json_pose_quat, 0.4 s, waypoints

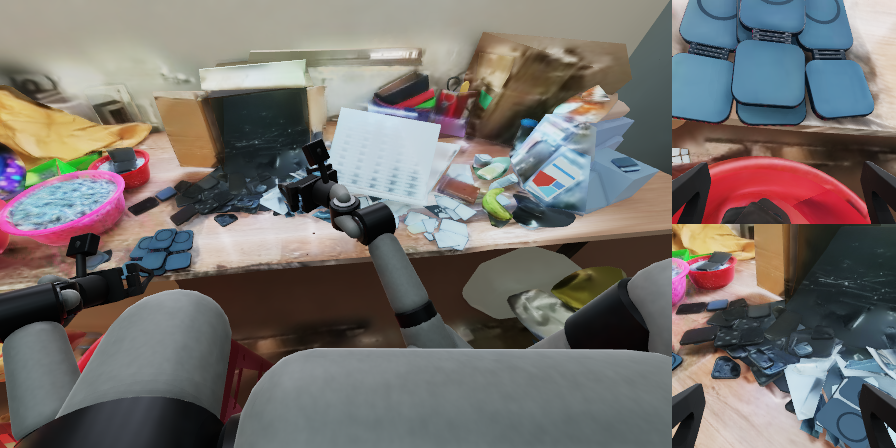R 558 158 213, 68 71 -17, 72 -69 -4, 84. L 378 532 67, 71 1 -70, 17 -97 16, 82. Base. Camera 64 61 572, 70 0 -72, 0 -100 0
{"right": {"position": [0.558, 0.158, 0.213], "rotation": [0.266, -0.709, -0.287, -0.587], "gripper": 0.084}, "left": {"position": [0.378, 0.532, 0.067], "rotation": [0.041, 0.916, 0.110, 0.383], "gripper": 0.082}, "base": [0.000, 0.000, 0.000]}

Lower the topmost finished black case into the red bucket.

{"right": {"gripper": 0.085}, "left": {"position": [0.420, 0.534, 0.075], "rotation": [0.009, 0.923, 0.114, 0.367]}, "base": [0.000, 0.000, 0.002]}
